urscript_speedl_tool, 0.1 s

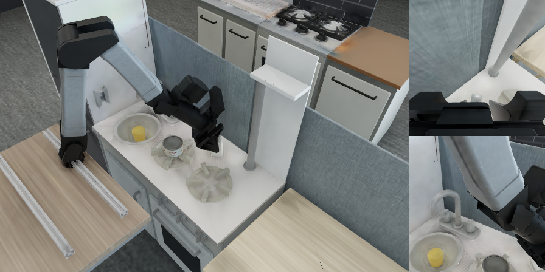R 28 750 731, 75 66 5, 8 -1 -100, 57. Camera 796, 0 70 71, 100 0 0

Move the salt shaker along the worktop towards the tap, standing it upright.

speedl(in_tool([-0.016, 0.000, 0.020, -0.03, 0.01, -0.02]), a=5)
rq_move(57)
